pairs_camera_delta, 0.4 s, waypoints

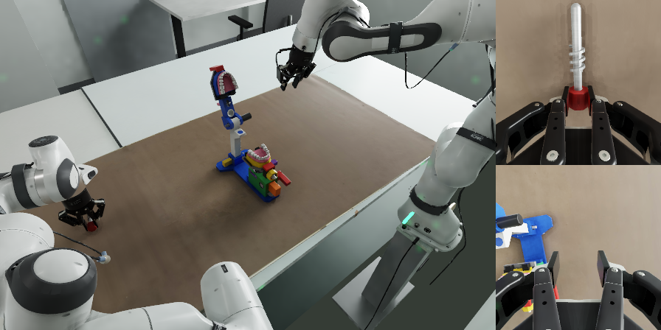R 141 -272 1042, -19 52 83, 89 -27 37, 45. L -515 198 1000, 2 76 65, 90 -30 31, 26. Camera 868, 0 -71 -70

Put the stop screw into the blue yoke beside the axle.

R: position x=-8 y=-19 z=+24 rotation rx=-17.1 ry=+6.4 rz=-3.2 grip=+1 | L: position x=+2 y=-22 z=-21 rotation rx=+0.1 ry=+0.3 rz=-0.5 grip=-26
